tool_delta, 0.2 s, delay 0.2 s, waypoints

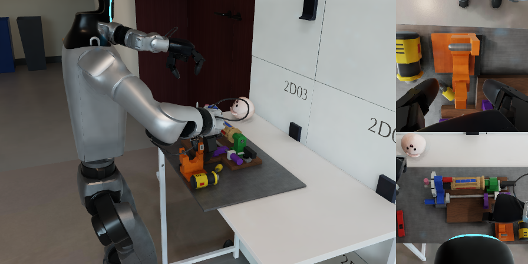R 13 455 897, 1 100 2, -41 -1 91, 52, tips -17 53 129, -19 116 126, -50 44 59. L -32 315 1205, 16 99 2, 98 -17 12, 51, tips 13 53 125, 14 113 132, 46 41 54. Camera 514, 0 40 92, 100 -1 0

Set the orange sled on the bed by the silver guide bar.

R503498508501501499478t502510499i502492499m500500500 L500500500501501499505t500501500i500500500m500500500
